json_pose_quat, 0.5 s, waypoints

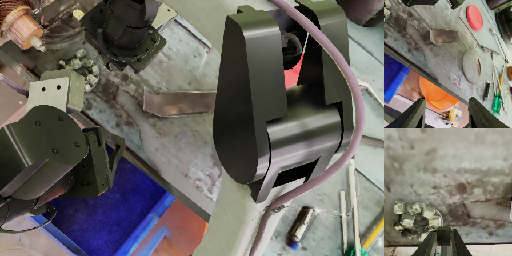R 354 -142 59, 1 0 -100, -70 -72 -1, 11. L 191 -102 147, 45 -69 -57, -19 -69 69, 38. Camera -1 0 707, 34 -34 -88, -12 -94 32
{"right": {"position": [0.354, -0.142, 0.059], "rotation": [0.003, -0.926, 0.377, -0.007], "gripper": 0.011}, "left": {"position": [0.191, -0.102, 0.147], "rotation": [0.391, 0.885, 0.002, 0.252], "gripper": 0.038}}

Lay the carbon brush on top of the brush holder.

{"right": {"position": [0.353, -0.120, 0.055], "rotation": [-0.001, -0.923, 0.384, 0.006], "gripper": 0.000}, "left": {"position": [0.188, -0.096, 0.142], "rotation": [0.380, 0.891, 0.005, 0.249], "gripper": 0.039}}
